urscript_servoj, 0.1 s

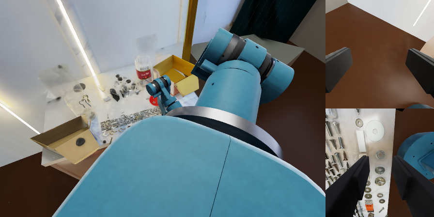R joints 106 -102 110 105 -17 -116 -71, 244 -514 50, 0 1 -100, -73 69 0, 30. L joints -79 -88 105 -102 18 45 -21, 527 426 44, 74 2 -67, 0 -100 -3, 72. Torso joints 343. Base. Head -63 54. Camera 27 -56 841, 26 -52 -81, -89 -45 0
servoj([1.8496, -1.7727, 1.9132, 1.8354, -0.3013, -2.0218, -1.2321]) # right
rq_move(148) # right
servoj([-1.3814, -1.5395, 1.8335, -1.7783, 0.3178, 0.7912, -0.3723]) # left
rq_move(0) # left
set_torso([0.343])
set_base([0.000, 0.000, 0.0000])
set_head([-1.0972, 0.9486])

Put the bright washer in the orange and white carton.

servoj([1.8418, -1.7719, 1.9121, 1.8278, -0.2983, -2.0131, -1.2293]) # right
rq_move(153) # right
set_base([0.000, 0.000, -0.0006])
set_head([-1.0948, 0.9486])
